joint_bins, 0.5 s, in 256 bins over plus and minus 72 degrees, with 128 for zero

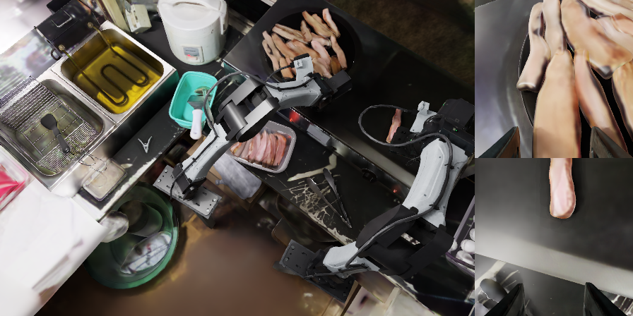R joints -5 98 87 -59 -5 -14, 395 -249 236, 35 7 -93, 17 -99 0, 41. L joints -28 131 100 -44 -57 -72, 488 128 159, 53 67 -52, 79 -62 0, 48. Camera -101 -14 1007, 28 17 -94, 51 -86 0

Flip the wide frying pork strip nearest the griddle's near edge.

128 128 128 128 128 128 109 128 129 128 129 128 128 125
